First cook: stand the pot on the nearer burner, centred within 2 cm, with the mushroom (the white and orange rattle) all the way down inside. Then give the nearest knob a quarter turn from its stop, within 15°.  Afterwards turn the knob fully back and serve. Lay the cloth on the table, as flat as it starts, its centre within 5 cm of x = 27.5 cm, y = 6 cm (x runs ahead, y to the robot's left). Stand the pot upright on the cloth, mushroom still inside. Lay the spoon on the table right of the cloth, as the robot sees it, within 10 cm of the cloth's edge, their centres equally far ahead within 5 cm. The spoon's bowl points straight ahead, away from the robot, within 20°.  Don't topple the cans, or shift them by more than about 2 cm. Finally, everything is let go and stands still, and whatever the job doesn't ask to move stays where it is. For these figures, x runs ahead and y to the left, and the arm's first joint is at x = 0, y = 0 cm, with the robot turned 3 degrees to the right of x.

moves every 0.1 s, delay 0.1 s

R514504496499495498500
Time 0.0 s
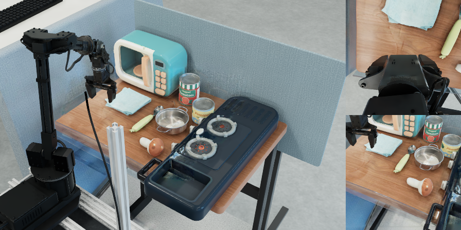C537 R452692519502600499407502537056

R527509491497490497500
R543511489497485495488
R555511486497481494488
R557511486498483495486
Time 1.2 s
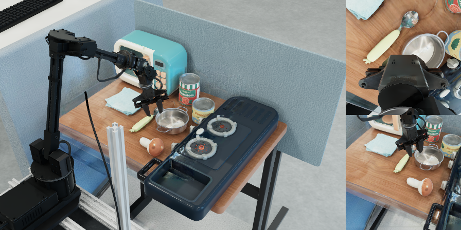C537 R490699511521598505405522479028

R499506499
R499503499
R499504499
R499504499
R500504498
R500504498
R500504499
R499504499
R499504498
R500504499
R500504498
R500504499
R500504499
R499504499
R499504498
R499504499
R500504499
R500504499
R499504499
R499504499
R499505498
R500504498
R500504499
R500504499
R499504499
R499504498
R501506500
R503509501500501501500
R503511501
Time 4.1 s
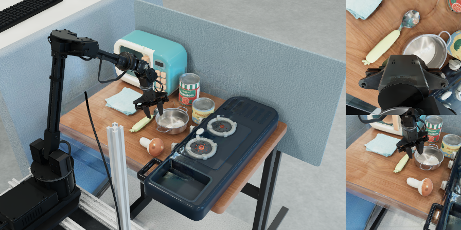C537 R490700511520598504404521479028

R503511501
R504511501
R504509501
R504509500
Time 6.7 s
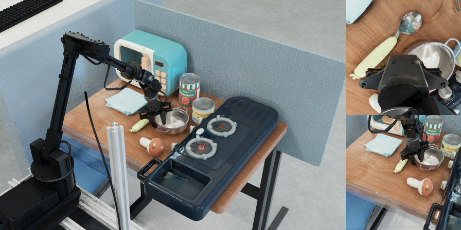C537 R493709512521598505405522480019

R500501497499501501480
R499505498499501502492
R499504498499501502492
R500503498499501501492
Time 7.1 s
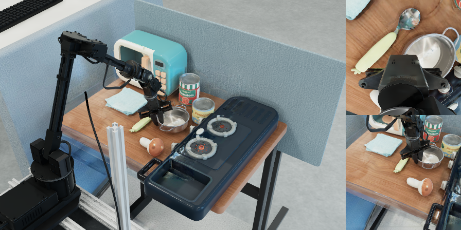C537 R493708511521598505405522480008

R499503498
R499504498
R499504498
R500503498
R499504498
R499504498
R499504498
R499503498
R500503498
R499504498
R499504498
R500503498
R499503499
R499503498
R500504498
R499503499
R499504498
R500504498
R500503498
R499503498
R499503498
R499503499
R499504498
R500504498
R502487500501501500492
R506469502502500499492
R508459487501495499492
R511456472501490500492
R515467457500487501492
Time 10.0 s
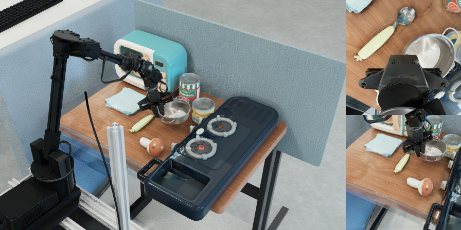C537 R495694507522597507408523469008

R519479450500486502492
R521489446499488503492
R523493446500489502492
R524495450500491501492
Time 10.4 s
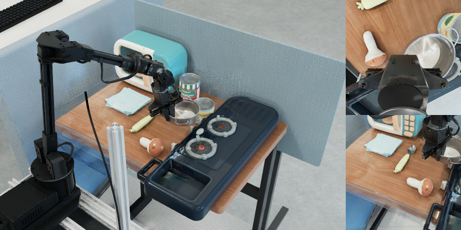C537 R503688488518598510419521445008

R525493454501492500492
R522495459501492501492
R519498463501493502492
R516502470501495502492
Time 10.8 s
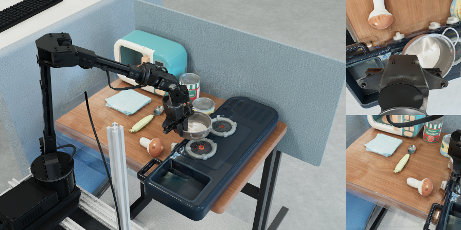C537 R510686472517598512429520432008

R512506474501496502492
R505514483500498502492
R501518491
R499512497
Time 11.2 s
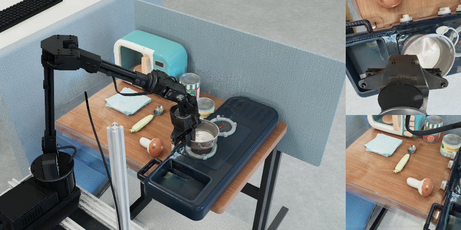C537 R513688465516598512433520429008

R499505500
hold
R500502500
R500503500
R500503500
R500503500
R500503501
R500503500
R500503500
R500502500
hold
R500502500
R500503501
R501502500
R500503500
R500502501
R500503500
R500503500
R500503500
R500502500
R500502500
hold
R499503500
R500502500
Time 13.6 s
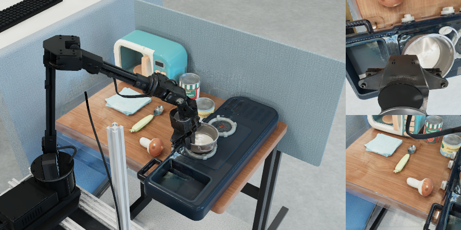C537 R513690465515598512432519429008

R500502499
R500502500
hold
R503507498
R506511496
R503514497
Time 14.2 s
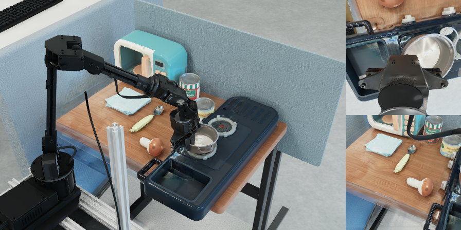C537 R513691465513598512432518429008

R499514498
R498509499500500501514
R499505500500500501514
R498505500500500502511
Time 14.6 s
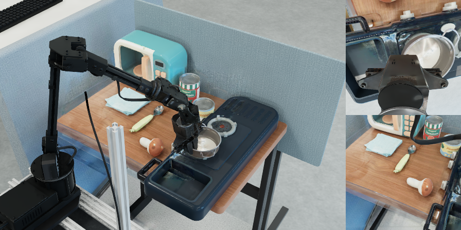C537 R514693465516598513432520430014

R498503500
R499504500
R499503500
R499503500
R499503500
R499503500
R499502500
R499503500
R499503500
R499503500
R499503500
R499503500
R499503500
R499503500
hold
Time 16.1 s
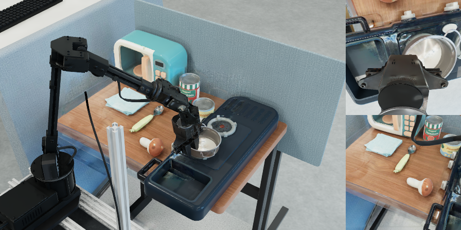C537 R514694465515598513432519430020

hold
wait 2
R500483497499500498500
R501466495499500497500
R497456500499500497500
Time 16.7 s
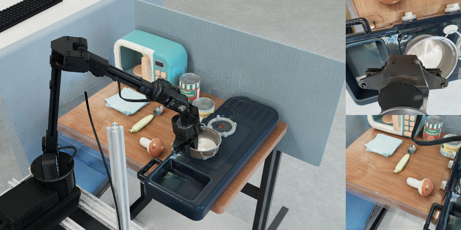C537 R513692464513598513432518429020

R495451505499500496500
R474482520496499501509
R455513532493500506509
R451524539493497508511
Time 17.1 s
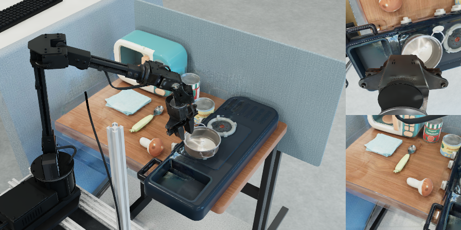C537 R504684469509599507427512432028

R460521537494496506508
R469517532495497503509
R472518529495496503506
R477517523496497502506
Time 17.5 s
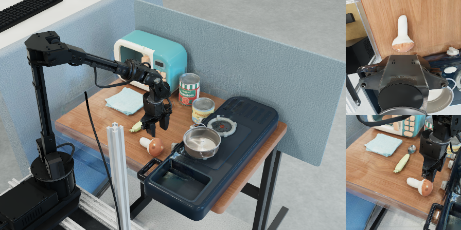C537 R492690481503600502428504431039

R482518518496497502500
R489516510498498501500
R494515505
R498507502
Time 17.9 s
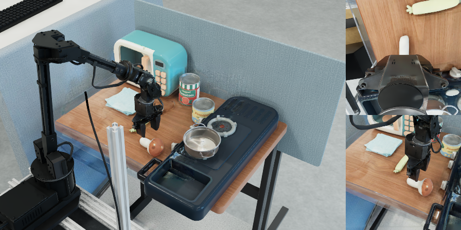C537 R486697487501600499429500430043

R500500501
R500498501
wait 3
R499514502500501500500
R498528503499502502500
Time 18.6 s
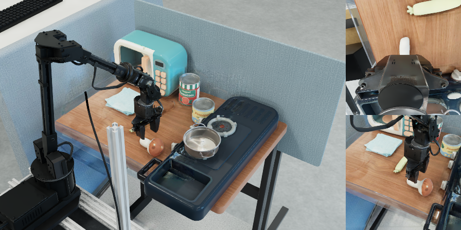C537 R486698487501600499429500430043

R496531501498501502500
R496527499
R498519500500500500500
R499514500501500500500
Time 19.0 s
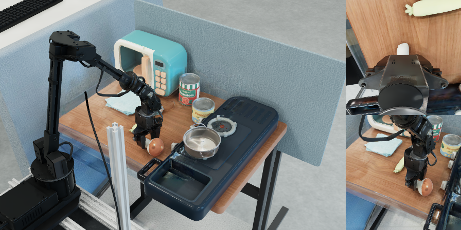C537 R486708488500600498428499430043

R500506501501500499460
R500500501501500499460
R500499501501500500471
R500500501501500500479
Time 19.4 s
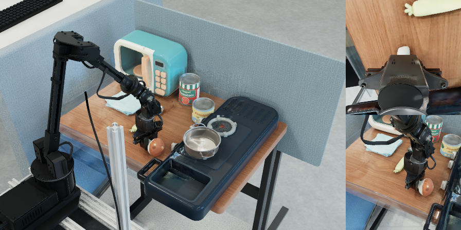C537 R486710488500600499428500431021

R500500500500500500479
R501499501501500499480
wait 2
R504482501501500498490
R508466501501500497490
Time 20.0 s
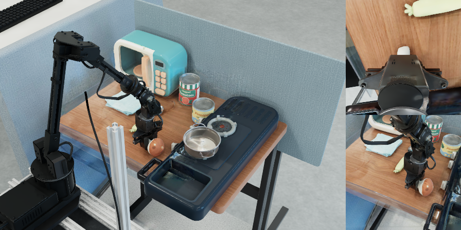C537 R486710488500600499428500431020

R519447498502506496490
R530434496503511494490
R539441488502515496490
R543453483501516498490
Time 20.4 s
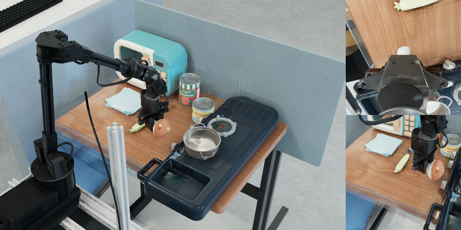C537 R494688487503600501421503438020

R546478478499515501490
R548498476499513502490
R542508475498512503490
R537505478499511502490
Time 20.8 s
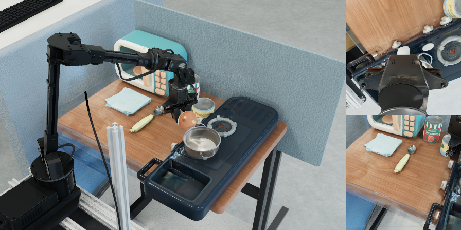C537 R510682481504600500412503452020

R529503483500509501490
R524506485500509502490
R512512488499505502490
R502517492
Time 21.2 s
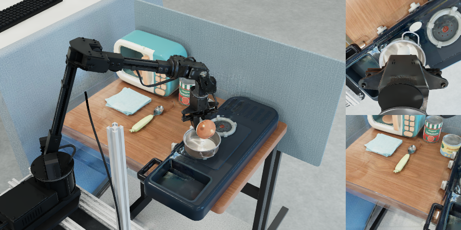C537 R521684475502600499408502461020

R499509497
R500501498
R501499499
hold
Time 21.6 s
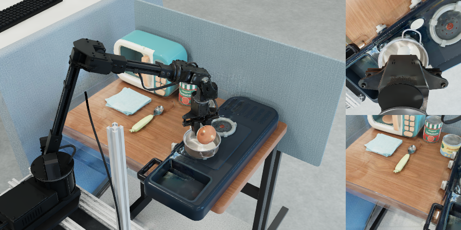C537 R521686474501600499407501462020

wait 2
R498510496
R496520494500500501490
R497521496
R499518498
R500514500
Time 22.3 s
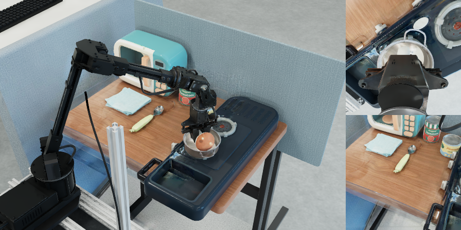C537 R520692473501600499407500463020

R500511500
R500506501501500500515
R501501500501500499515
R500500500500500500512
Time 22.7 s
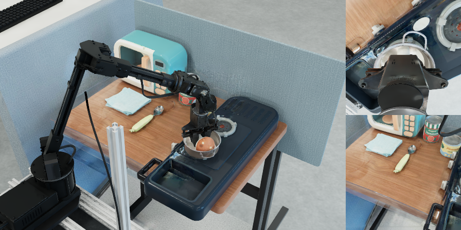C537 R521695474501600499407501463032

hold
hold
hold
R502482500500500498500
R504464500501501497500
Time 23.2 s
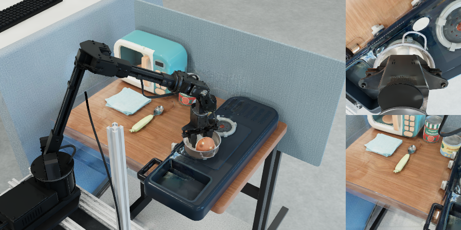C537 R520695473501600499407500463033

R501458504500499498500
R498455507498497498500
R485478515490488507500
R476496522482480516500
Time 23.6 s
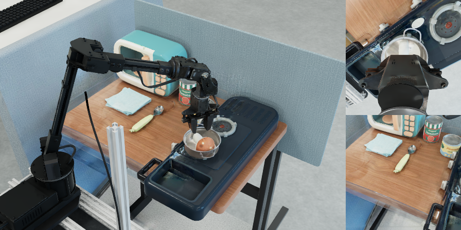C537 R519680474498600494409495459033

R472503527484480515505
R473506525487484511505
R479504518486484510505
R485504516484481510500
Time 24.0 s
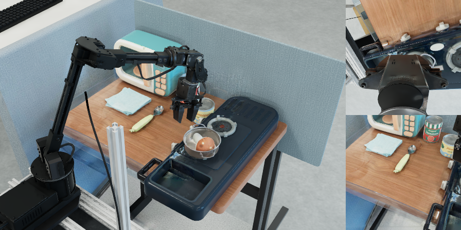C537 R508682483483594470424468443038

R484519515481479511500
R480533514479479512500
R480536514479478511505
R483534514480477509505
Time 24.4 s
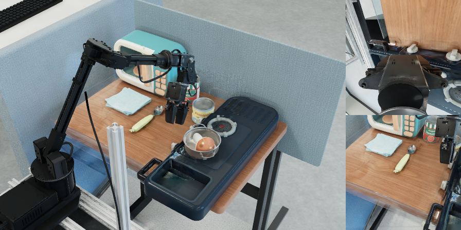C537 R502692487483579441449442437042

R490528501489488505500
R497523489497498501500
R503513485
R506506486500500499500
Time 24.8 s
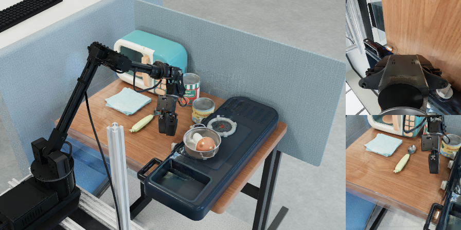C537 R499701486487571431459433438044

R505501493
R503498500501500498500
R502499501
R502499500
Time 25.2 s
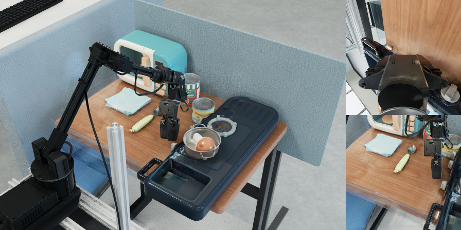C537 R500702485487572431459433438044

hold
hold
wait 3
R504504493500500501500
R506510486
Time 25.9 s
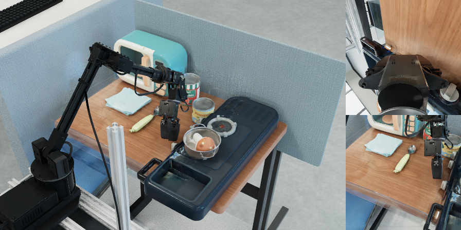C537 R501702485488572432458434437044

R503511483
R500510485498501501500
R501506497499501500490
R504504507501500499489
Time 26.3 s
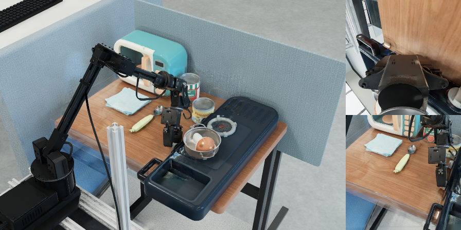C537 R502705480488572432458434438040

R502503506500499500476
R499500504500500501481
R498501501500500501490
R499501502500500500490
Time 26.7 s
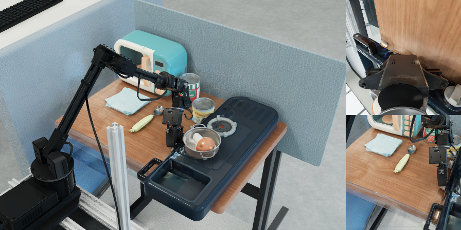C537 R503706481488573432458435437026

R497499500503501499490
R496498499507501497490
R495499497514501491490
R494498497520501487490
R494498498522501487490
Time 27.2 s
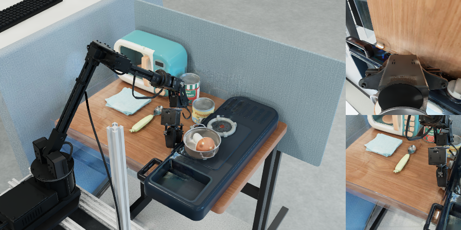C537 R503706481500585447450454426026

R494499498521502487490
R494500498521502487490
R494500498521501487490
R494501498521501487490
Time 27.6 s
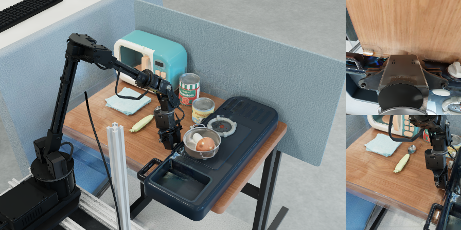C537 R503705481520595477444492417026

R494501498521501487490
R494502497521501488490
R494503496520502488490
R494504496521502487490
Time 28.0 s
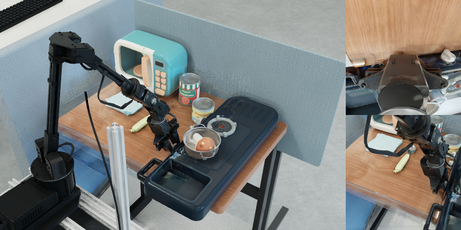C537 R503705481541591509447531421026

R493506496523502486490
R495507497520501489490
R496508497515501491490
R500505499510500494490
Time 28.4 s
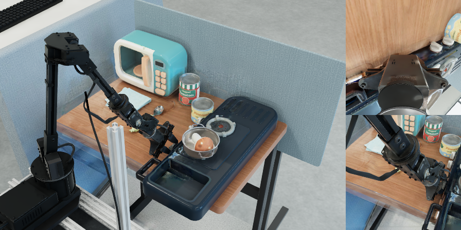C537 R503705482558573536458565437026

R501503500506500496490
R502501502503500498514
R501500502501500500509
R500501502500500500505
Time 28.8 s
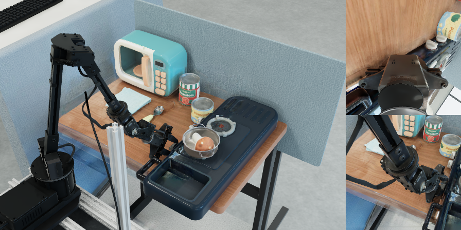C537 R503705482561569540460570440035

hold
hold
hold
hold
hold
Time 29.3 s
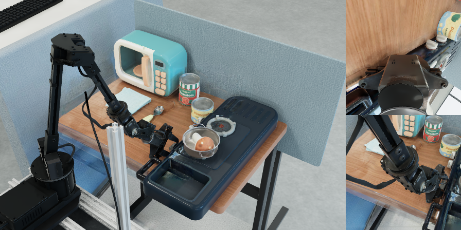C537 R503705482561569539460570440035

hold
hold
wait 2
R500500500500499500480
R501500500500500500480
